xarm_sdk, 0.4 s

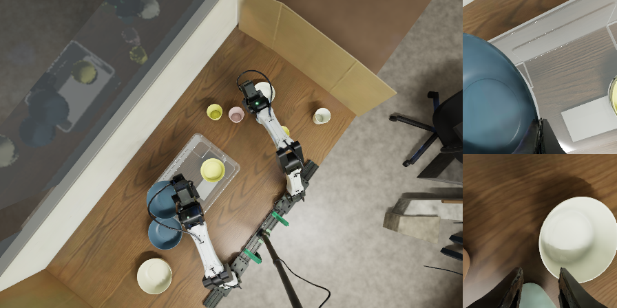R 445 -502 124, 22 -32 -92, -37 -90 23, 28. L 441 40 224, 50 -1 -87, -38 -90 -21, 3. Camera 307 -146 1443, 5 -6 -100, -79 -61 0
right.set_servo_cartesian([445.1, -501.5, 123.6, 166.1, -18.5, -17.6])
right.set_gripper_position(257)
left.set_servo_cartesian([440.5, 40.3, 223.9, -166.5, -26.7, -29.1])
left.set_gripper_position(25)

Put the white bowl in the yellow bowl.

right.set_servo_cartesian([447.1, -509.3, 103.8, 167.5, -18.3, -17.1])
right.set_gripper_position(262)
left.set_servo_cartesian([425.4, 27.7, 235.5, -165.3, -28.1, -29.9])
left.set_gripper_position(0)
